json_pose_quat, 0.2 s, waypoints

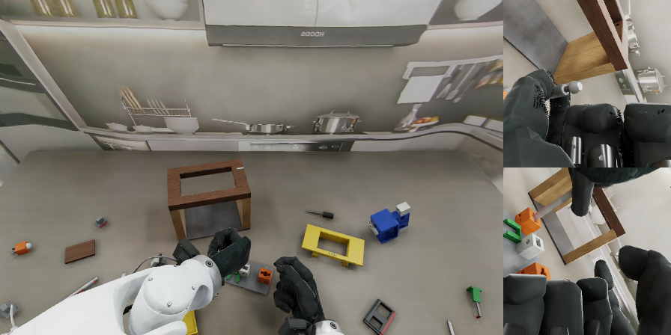R 402 -67 113, 63 50 59, -62 -12 77, 15, tips -15 -136 175, -15 -164 175, -15 -132 119, 0 -126 108, 13 -127 98. L 446 62 109, 60 39 -70, 54 -84 0, 5, tips -1 147 183, -4 163 176, -9 142 118, 2 139 106, 16 129 87. Camera 96 -6 694, 72 1 -69, 3 -100 1
{"right": {"position": [0.402, -0.067, 0.113], "rotation": [0.503, 0.135, 0.433, 0.736], "gripper": 0.015, "thumb": [-0.015, -0.136, 0.175], "index": [-0.015, -0.164, 0.175], "middle": [-0.015, -0.132, 0.119], "ring": [0.000, -0.126, 0.108], "little": [0.013, -0.127, 0.098]}, "left": {"position": [0.446, 0.062, 0.109], "rotation": [0.112, -0.884, -0.259, -0.372], "gripper": 0.005, "thumb": [-0.001, 0.147, 0.183], "index": [-0.004, 0.163, 0.176], "middle": [-0.009, 0.142, 0.118], "ring": [0.002, 0.139, 0.106], "little": [0.016, 0.129, 0.087]}}

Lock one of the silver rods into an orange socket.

{"right": {"rotation": [0.503, 0.136, 0.433, 0.736], "gripper": 0.017, "index": [-0.015, -0.163, 0.174]}, "left": {"position": [0.443, 0.059, 0.106], "rotation": [0.139, -0.865, -0.328, -0.354], "gripper": 0.000, "thumb": [-0.001, 0.148, 0.183], "index": [-0.004, 0.163, 0.177]}}
